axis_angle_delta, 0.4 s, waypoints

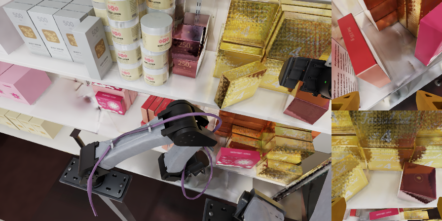R 275 -269 204, 85 -2 -53, -2 -100 1, 93. L 257 -75 -275, 76 -29 -58, -48 -85 -22, 54. Camera -140 -46 498, 59 18 -78, 29 -96 0

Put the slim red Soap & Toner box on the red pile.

right position: 0.0 0.0 0.0; rotation: -0.27 -0.96 0.10 0.1
left position: 0.9 -4.4 2.2; rotation: -0.14 0.16 -0.98 22.4; gripper: 5.5
